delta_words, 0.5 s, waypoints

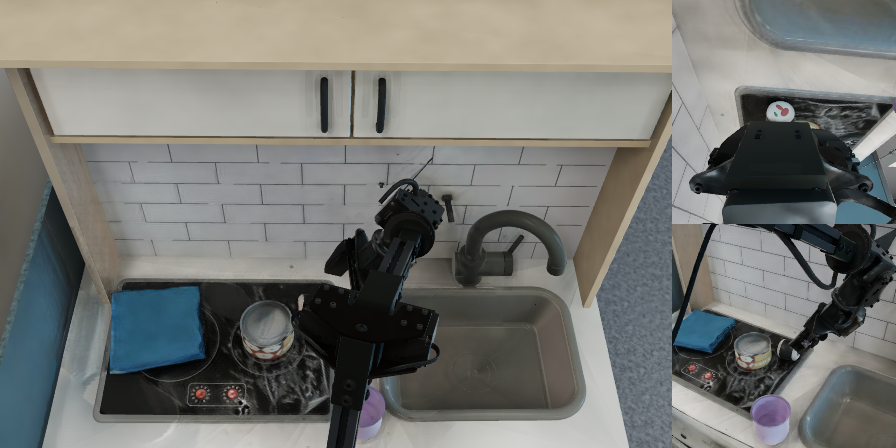R 8 817 534, -54 84 -6, 11 0 -99, 49. Camera 945, 0 79 61, 100 0 0

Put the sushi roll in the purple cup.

R left 16 down 39 away 3 tipaway 0 open 1
